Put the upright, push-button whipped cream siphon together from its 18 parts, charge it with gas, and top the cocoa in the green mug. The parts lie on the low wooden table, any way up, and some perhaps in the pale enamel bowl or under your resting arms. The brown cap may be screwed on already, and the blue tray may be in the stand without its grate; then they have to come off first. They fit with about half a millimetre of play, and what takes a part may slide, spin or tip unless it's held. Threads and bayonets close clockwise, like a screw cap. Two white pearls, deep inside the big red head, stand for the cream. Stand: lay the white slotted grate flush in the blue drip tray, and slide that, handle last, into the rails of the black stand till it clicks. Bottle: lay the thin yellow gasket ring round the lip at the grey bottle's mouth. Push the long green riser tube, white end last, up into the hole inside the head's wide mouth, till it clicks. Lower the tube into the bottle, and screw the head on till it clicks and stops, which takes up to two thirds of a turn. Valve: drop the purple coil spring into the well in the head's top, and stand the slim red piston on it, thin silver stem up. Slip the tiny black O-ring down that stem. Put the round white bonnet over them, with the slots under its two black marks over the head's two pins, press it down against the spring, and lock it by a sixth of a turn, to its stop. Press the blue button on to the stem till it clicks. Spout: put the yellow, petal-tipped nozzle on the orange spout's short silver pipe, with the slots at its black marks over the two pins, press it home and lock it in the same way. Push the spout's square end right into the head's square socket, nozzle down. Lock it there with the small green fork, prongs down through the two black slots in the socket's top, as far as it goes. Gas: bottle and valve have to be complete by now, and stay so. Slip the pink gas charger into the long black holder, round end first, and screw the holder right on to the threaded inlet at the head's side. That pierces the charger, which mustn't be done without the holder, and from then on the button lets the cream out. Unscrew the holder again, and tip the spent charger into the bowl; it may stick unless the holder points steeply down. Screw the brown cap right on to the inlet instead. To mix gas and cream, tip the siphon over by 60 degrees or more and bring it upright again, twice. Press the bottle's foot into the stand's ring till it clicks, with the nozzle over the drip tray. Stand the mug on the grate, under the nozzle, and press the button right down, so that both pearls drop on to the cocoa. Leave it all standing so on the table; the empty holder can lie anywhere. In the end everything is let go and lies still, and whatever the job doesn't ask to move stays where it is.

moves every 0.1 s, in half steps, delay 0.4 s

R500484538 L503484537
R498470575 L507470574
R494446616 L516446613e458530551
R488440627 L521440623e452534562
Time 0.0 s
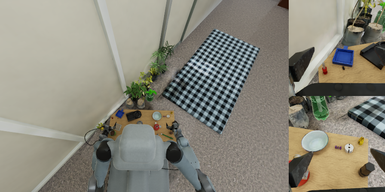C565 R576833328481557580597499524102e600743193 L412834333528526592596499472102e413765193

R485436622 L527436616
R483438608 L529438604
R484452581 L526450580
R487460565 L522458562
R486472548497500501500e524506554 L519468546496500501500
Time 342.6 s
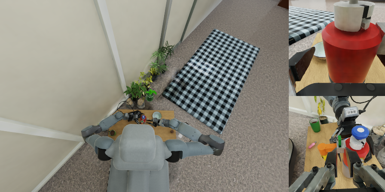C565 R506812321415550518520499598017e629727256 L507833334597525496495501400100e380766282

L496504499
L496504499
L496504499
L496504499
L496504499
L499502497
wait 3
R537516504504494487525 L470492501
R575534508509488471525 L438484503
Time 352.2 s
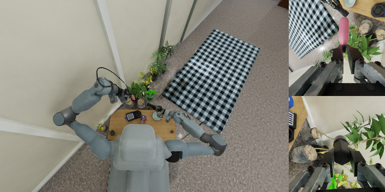C565 R515785359418520553502407538026e627730256 L476713356549583527417554485009e367696303

R457394509534510557490 L513462517512504502492
R465392505536508558490e413622514 L515466520512504502492
R472388501538508557490e398620517 L517466520514506502492
R485394499536510552490 L515468520515506501492e506460489
R491400495533508547490 L517468518515504501491e504454482
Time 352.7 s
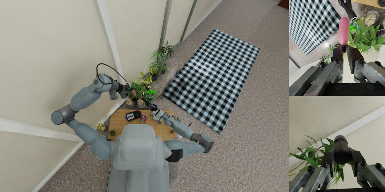C565 R500758362428461558553416509026e616754261 L478704362549580533417555493009e370688304

R496418494528506537490 L510476520514502502492
R499436497523504526490 L513480519516504503492
R502468501513502513490 L515490518516506503492
R502488501505502504490 L517494514516506503492e499480489
L518508510515506505492e497482484
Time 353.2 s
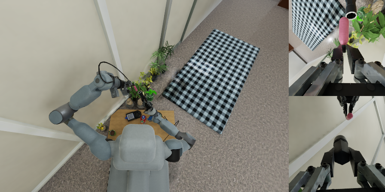C565 R495731360458420542584448484026e595776267 L481696368550576542416554501009e371681303

R503496499 L511514510517506506492
R503496499 L508526507515506505492
R503496499 L508534502513506504492
L513544492510504503492
L518548483506504502492
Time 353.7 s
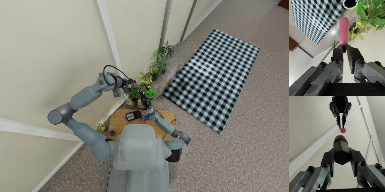C565 R495728360463415538586453481026e589779270 L484695374549571551415551512009e371679302

L514534482
L506516487
L504502495
L504502495
L504502495
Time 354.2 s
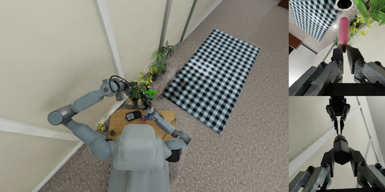C565 R496727360463415538586454480026e589779270 L486703374549567555414548518009e370682302

L504502495
L504502495
L504502495
L504502495
L501500496
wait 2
L501500496503498499492
L502500494505498497492
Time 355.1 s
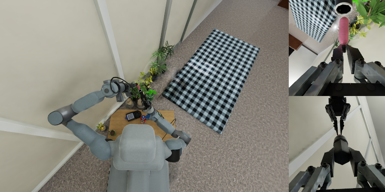C565 R496727360463415538586454480026e589779270 L487704373549567555414548518009e369683302

L506510489
L508518488
L511524487
L510526489
L511528487
L511528487
L507518492
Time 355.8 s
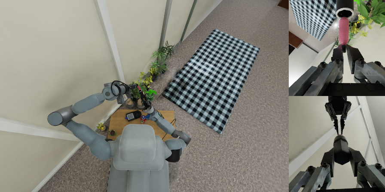C565 R496727360463415538586454480026e589779270 L488706371550565557415549518009e369684301

L504516493
L506514494
L507518492
L504512495
L504512493
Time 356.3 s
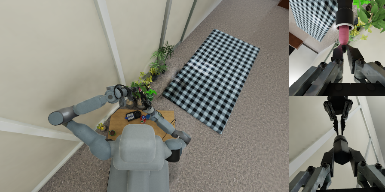C565 R496727360463415538586454480026e589779270 L490711369550565557415549518009e369685302

L506512494
L507514492
L506514494
L506514494
L504512493
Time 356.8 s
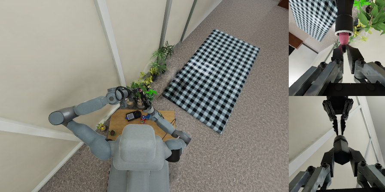C565 R496727360463415538586454480026e589779270 L491714368550565557415549518009e369685302

L504512493
L504506495
L503504497
L503504499
L501502498
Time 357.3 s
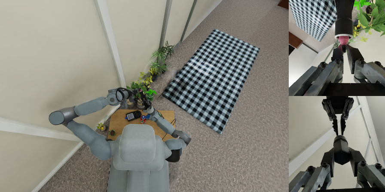C565 R496727360463415538586453480026e589779270 L492715367550565557415549518009e369686302

hold
Le504506508
Le504506508
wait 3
L502502501499500502518
L502502501499500502518
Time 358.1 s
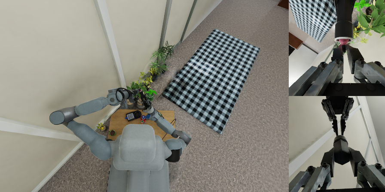C565 R496727360463415538586454480026e589779270 L492715367550566557415549518009e369686303

L500500500500500500515
L500498500500500500505
hold
hold
hold
hold
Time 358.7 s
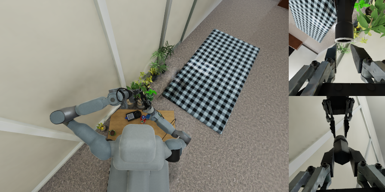C565 R496727360463415538586454480026e590779270 L492716367549566557414548518025e369686303

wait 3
R508532482504506476490 L487510483493496489540
R518562464505512453490 L476518465485492480540
R530586453508516437490 L475568460473486466540
R529584444513516435490 L487610462462482454536
R533586445515514434490 L486646460452482453524
R529586444518510432490 L487646458450482454513e461580420
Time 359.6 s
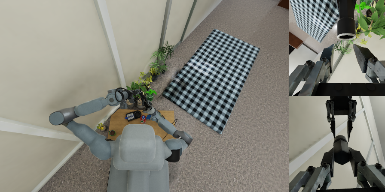C565 R497734357451422538576440476026e597773266 L489717364552565555417555513055e366690298

R530586447522506433490 L487644458447482457500e472566426
R530584447526502435490e554406465 L487642458444484459500
R532584447528498435490 L485640461444486460500
R532584447527494437490 L480644466441484462500
R531582449528490440490 L479644468440486466500
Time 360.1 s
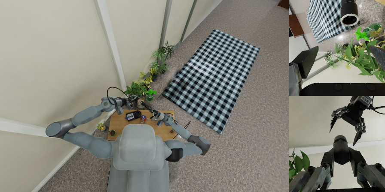C565 R504757343417457535527414457026e619751255 L487745355571557541448582476090e356706282

R529578449529488442490 L479646468437488469500
R524562459524488453490 L481644468436488471500
R515546467518488466490 L481644468437490473500e515556530
R508522484509494484490 L479644468436494477500e522568537
R502504494 L478644470433494478500
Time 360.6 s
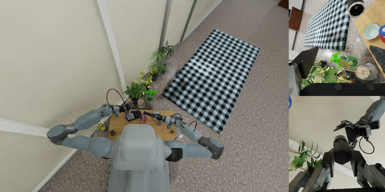C565 R511780329403502524483426436026e628731250 L485777346586546522481570432090e354715276

L479640474437496481500
L478642470437498486500
L494616479454500491500e542582526
L511594487470500496500e538578512
L532554498486498498500
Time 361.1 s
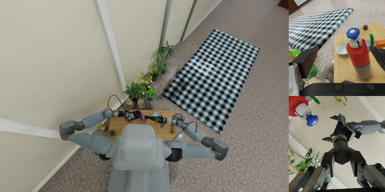C565 R513786325403514520476434429026e630724249 L483809337595531504496524403090e360729285

L540538499
L525518500
L507508498
L496504501
L496504499
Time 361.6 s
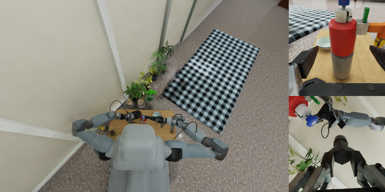C565 R513786325403514520476434429026e630723249 L488828334597526497496500400090e369744291

L496504499
L496502499
L496504499
L496504499
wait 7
L526506498500496500500
L547512497500494500500
L547504486
L539504490499500497500e513528492
L535508495e514530490
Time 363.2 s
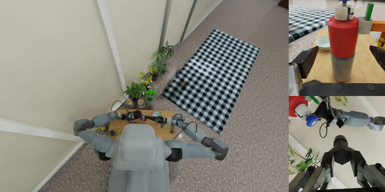C565 R513786325403514520476434429026e630723249 L489830335596527499498501400090e371747292

L540506494499498497500
L526502498
L520502496
L521502499
L522502497
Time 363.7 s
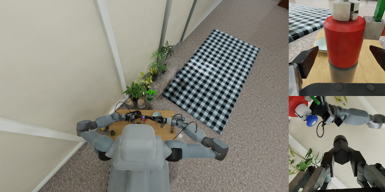C565 R513786325403514520476434429026e630723249 L499832334597526500500500400090e373752292

L518502497e509518492
L517504499e508518490
L519502500
L515500499
L509500499501500498460
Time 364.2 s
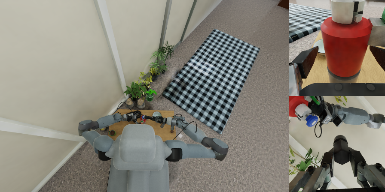C565 R513786325403514520476434429026e630723249 L503833333596526500500500400090e376754292

L504500499501500498460
L504498499500500500460
L504498499500500500460
L504498499500500500460
L503498499500500500460
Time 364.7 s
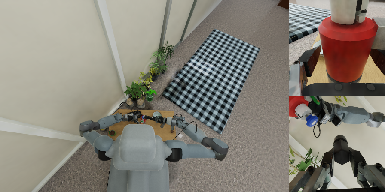C565 R513786325403514520476434429026e630723249 L505834333597525501501500400068e377756292

hold
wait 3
R497500501 L496468501
R497500501 L489438501499500497490
R489502503 L457406503501502490490
R482502505 L436388509501504484490
